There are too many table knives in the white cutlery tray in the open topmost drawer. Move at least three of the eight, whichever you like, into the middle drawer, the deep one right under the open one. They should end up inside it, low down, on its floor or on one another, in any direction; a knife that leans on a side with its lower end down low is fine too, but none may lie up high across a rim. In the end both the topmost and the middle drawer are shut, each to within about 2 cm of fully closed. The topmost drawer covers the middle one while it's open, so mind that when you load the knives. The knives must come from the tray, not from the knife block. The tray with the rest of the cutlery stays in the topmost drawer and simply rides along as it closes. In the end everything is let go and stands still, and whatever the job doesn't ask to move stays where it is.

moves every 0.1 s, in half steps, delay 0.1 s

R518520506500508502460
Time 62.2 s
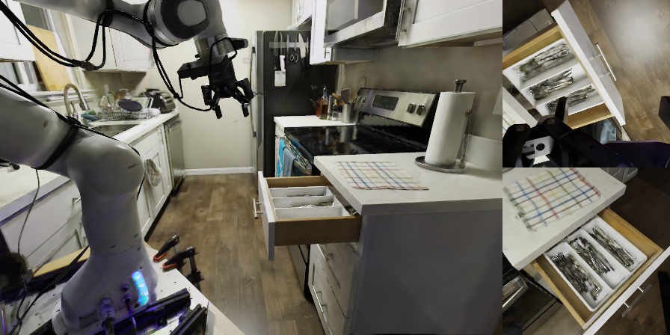C521 R486531432519597517411510544088e391473333

R533540509498516504460
R565574518497532506460
R590600524495542508460
R612622528493552507460
R624634529489556509462
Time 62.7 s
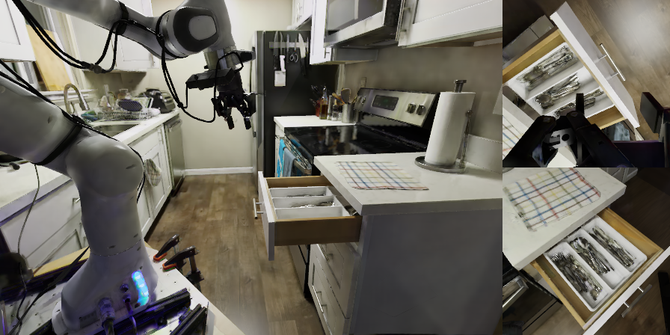C521 R492541435518597515417507555053e396468340

R630638532489558509472
R633636536487558509481
R637634538487558509490
R639634541487558509500
R639634543489560509500
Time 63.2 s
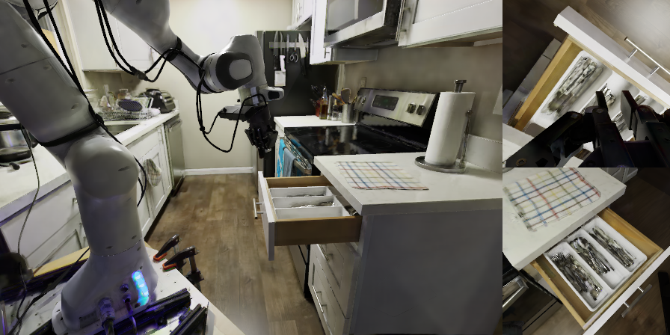C521 R511566439515599504440505580020e416460364

R641636543489560509500
R641636545489558509500
R641636545489558507500
R639638545491558507500
R639638543491558507500
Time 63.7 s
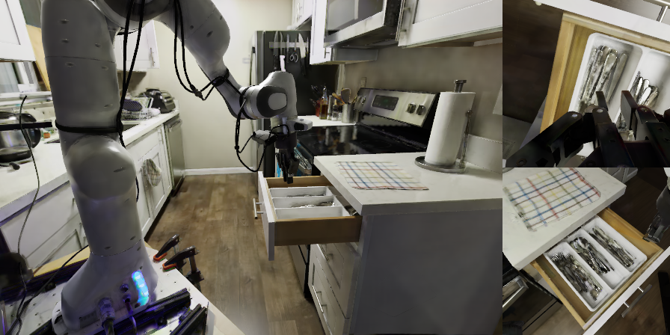C521 R532590445507600494471507596020e443465388

R619636535493550507500
R600632529495544508500
R569622518497530506500
R547612510498518504500
R532588505500510502500
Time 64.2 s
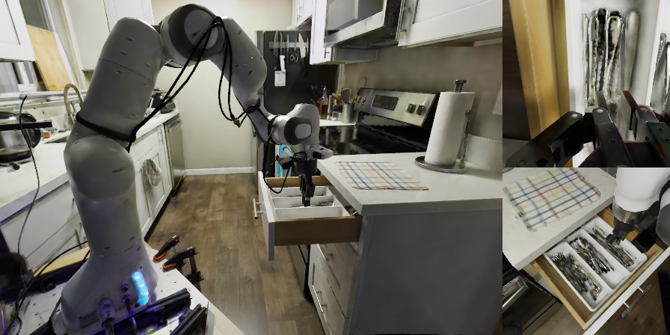C521 R548615449501599489496511599020e464481403

R524568504502508500500
R520544504502506498500
R518528504504506498500
R516514503504506498500
R514504503504506498500
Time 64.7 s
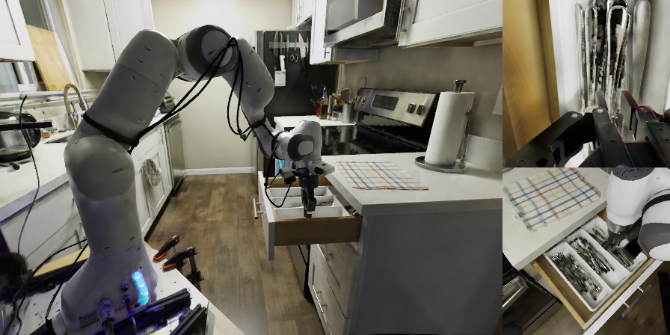C521 R550627448501599488497512599020e469489407

R512500503502506498500
R512498505
R512498505
R510500505
R508500503
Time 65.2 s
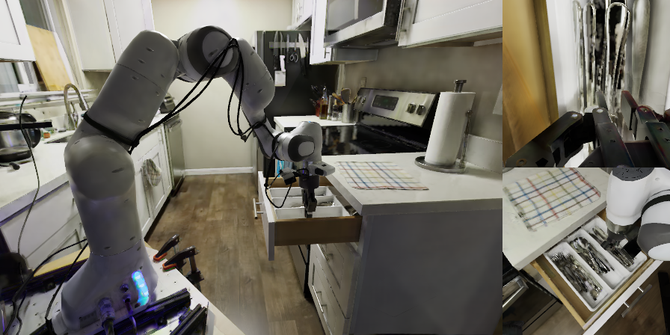C521 R550627449501599488498512599020e470489408

R506502501
R504502500
hold
hold
hold
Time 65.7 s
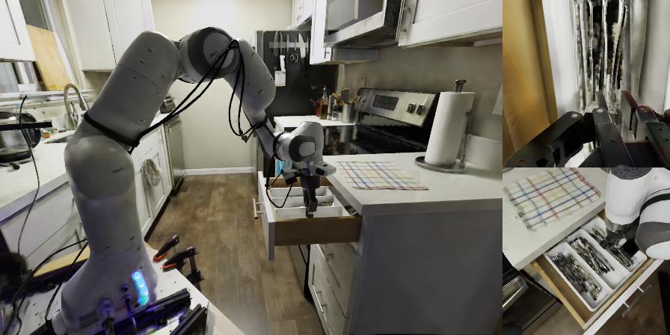C521 R551627449501599489500511599020e470490408

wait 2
R500506498
R500514498
R500516496
R500518498
R500516498
R500514500
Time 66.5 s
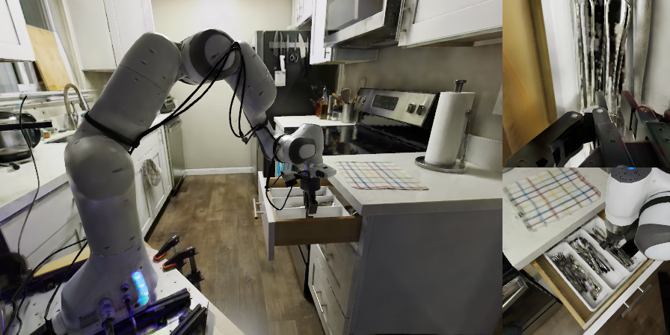C521 R551629448501599489500511599020e471491408

R500512500
R502510500
R502508500
R502508500
R502504500
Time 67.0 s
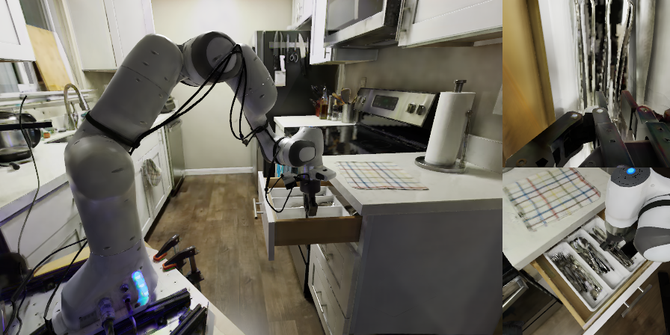C521 R551631448501599489500511599020e471492409

R500504502
R500502502
hold
hold
R500500502502500500480
R500500502502500500480
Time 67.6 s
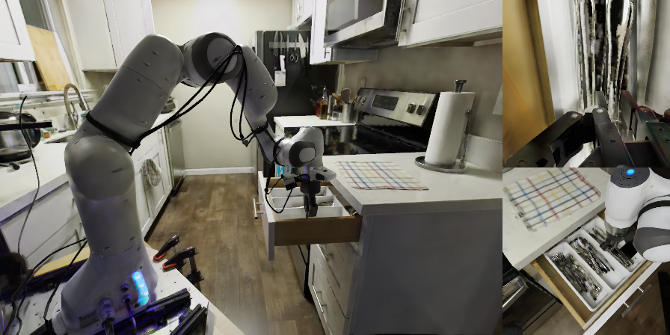C521 R551632448501599489500511599019e472492409

R500500500500500502482
R500500500500500502489
R498500500500500502490
R498500500500500502490
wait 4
R498476502502496502490
R498450504504496500490
R491418505508494501490
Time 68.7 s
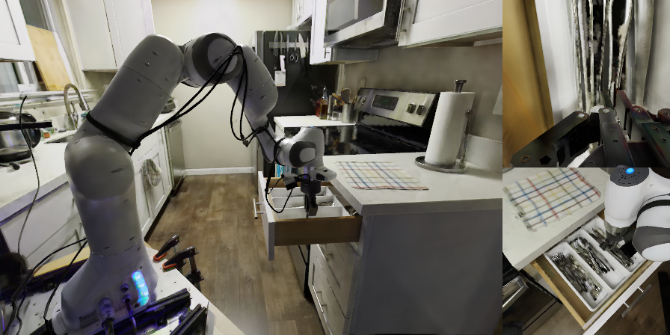C521 R552631449501599490501510599011e472491408

R484390503510492501490
R453376492512490501490
R424372477512490501490
R409390468510490503490
R405408463508492503490
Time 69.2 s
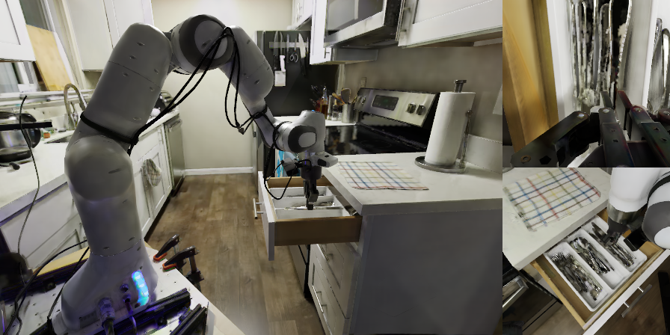C521 R550616451501600496497504600011e467483403

R419430465506494501490
R435450468506494501490
R452468476
R468478481
R479486486
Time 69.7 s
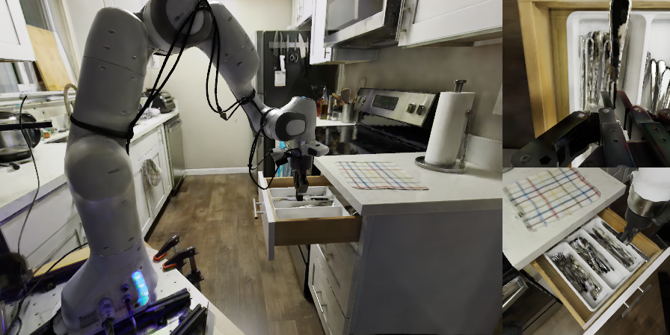C521 R540606448499600499494501600011e458474396

R485488489
R487488491
R489488491
R491488493
R493490493
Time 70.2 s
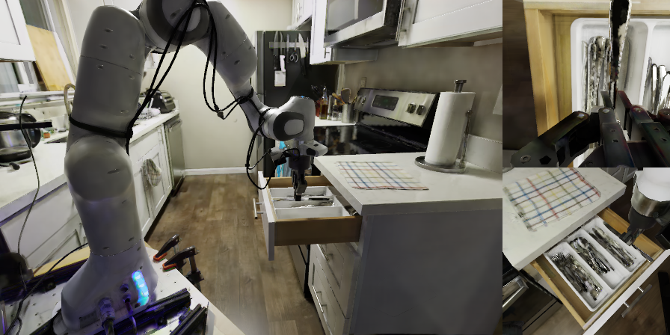C521 R539606446499600499493501600011e456473395

R496494496
hold
hold
R504504502
R504504502
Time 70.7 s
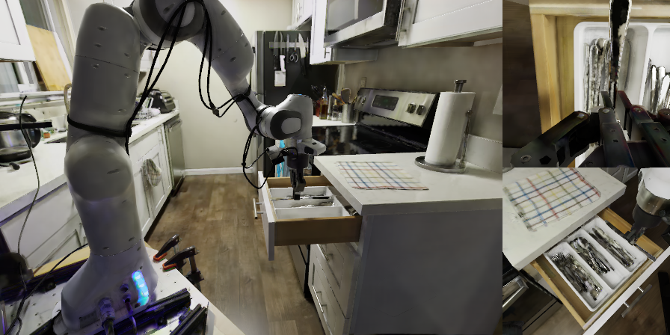C521 R538604446500600500493500600011e454471394

R504504502
R504504502
R504504502
R504504502
R504504502
R504504502
R504476502
R504446502
R506400503
R504358496
R537358487
R570374476
R615422466
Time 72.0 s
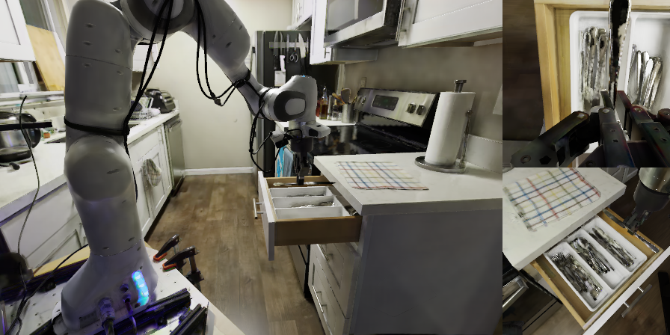C521 R542588447501600501493499600011e452469391

R650466463
R672496461495502506490
R684514464495502506490
R688518461495500506490
R689516457496500504490
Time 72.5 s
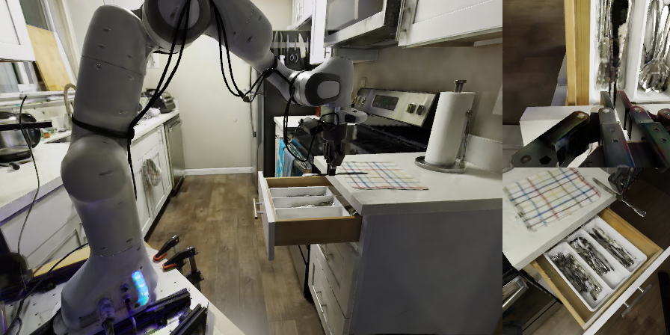C521 R568580439502600502494498600011e462475392

R679510452496498504490
R671508449
R636524460
R607540473
R565548492
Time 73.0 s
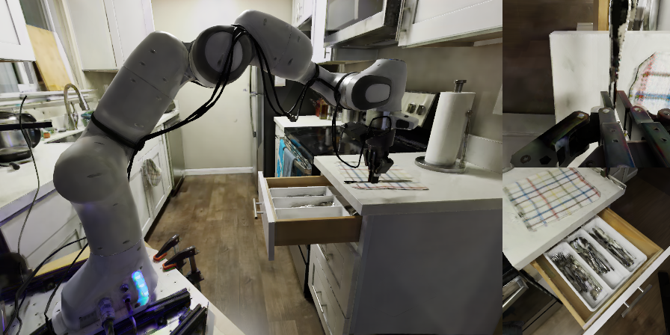C521 R597583428501600502494498600011e482493393

R538546505
R517532512
R507518511
R503504508
R501496508
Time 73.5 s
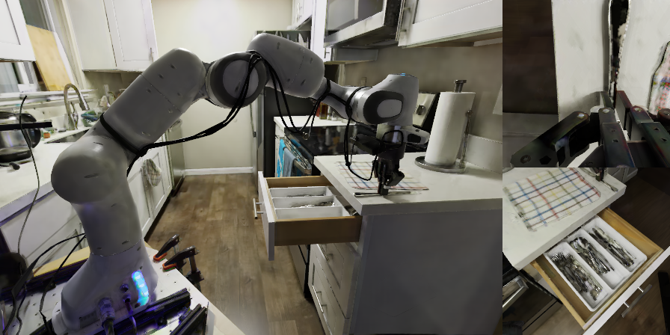C521 R603591427500600501493499600011e488504393

R499494506
R497494506
R497494506
R497494506
R497496506
R498498504
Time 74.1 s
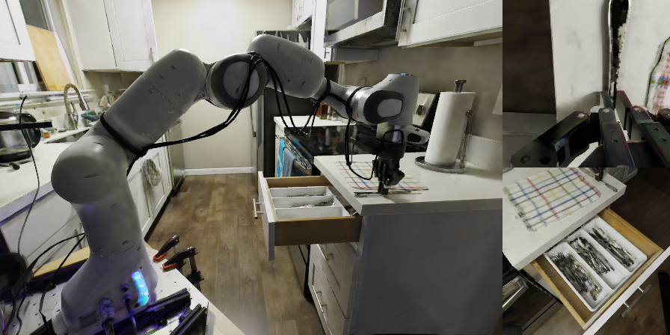C521 R603591428500600501493499600011e489505394

hold
R500500496
R501500494
R500500496
hold
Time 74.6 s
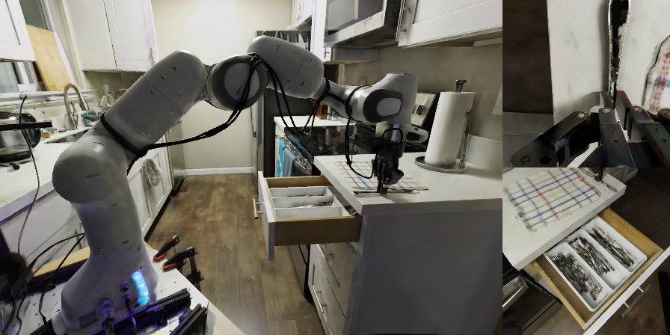C521 R603591428500600500492500600011e489505395

hold
hold
hold
R498500500500502500517
R500500500500502500517
R500500500500502500516
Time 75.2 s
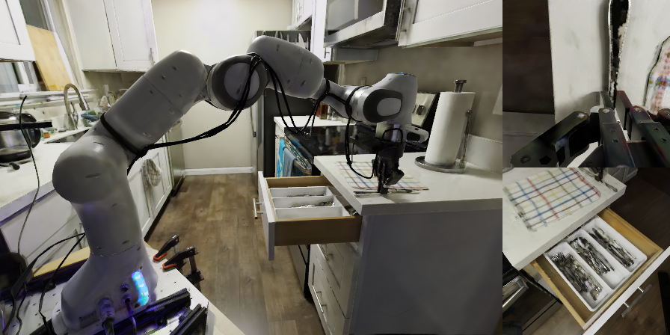C521 R603591428500600500493500600015e489505395

R500500500500502500508
hold
hold
hold
hold
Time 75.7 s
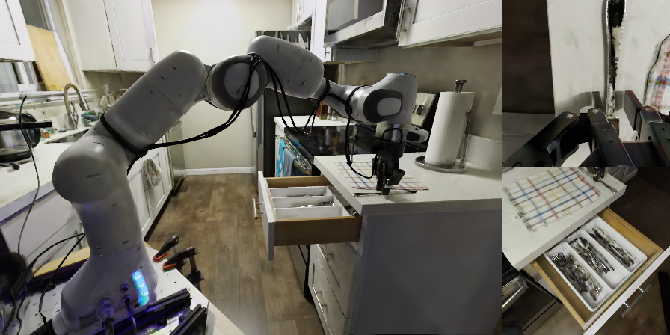C521 R603591428500600500494500600027e488505395

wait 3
R498474500
R496448500
R471438511500500500492
R446436521500500500492
R400454537500502500494
R359472550
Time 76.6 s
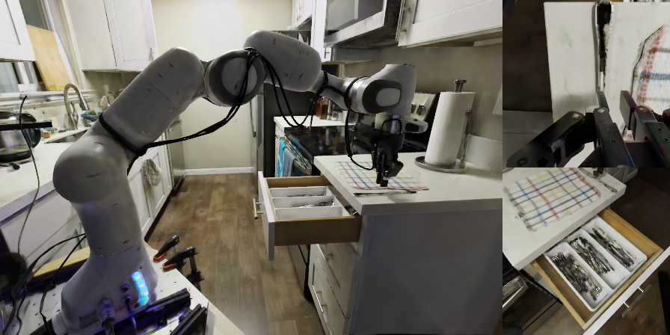C521 R601584431500600501494499600018e486501395

R330486555
R314494554
R307500547498502500500
R308504541
R335536527
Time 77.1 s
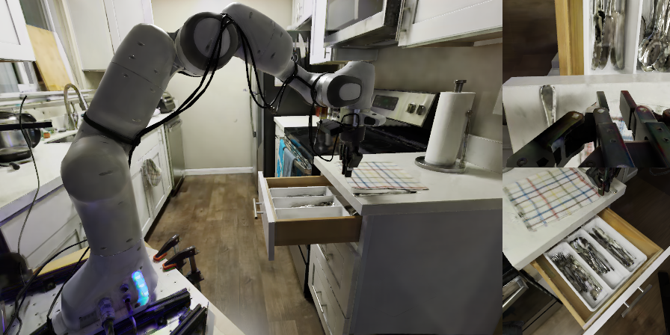C521 R576582445498600501496499600018e472485398

R362570518500500496500
R399614503
R426646495501500494500
R450652494
R466646497
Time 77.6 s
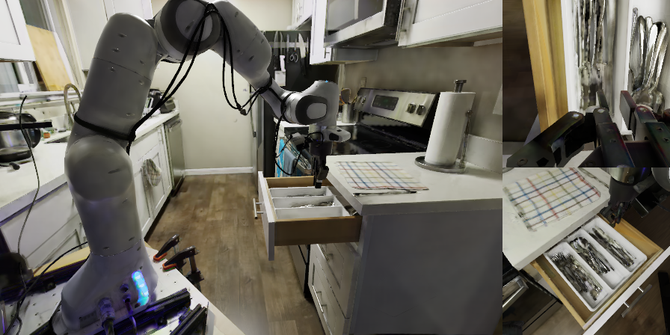C521 R556598450498600501497499600018e463478399

R480630502
R490616505
R495592508
R497572508
R497550510
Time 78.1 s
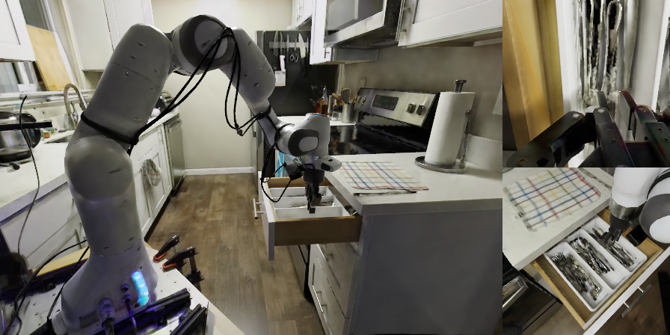C521 R552621449499600499496501600018e468485404

R499534512506500499500
R501518514506500499500
R501508514506500499500
R501504512
R501502512
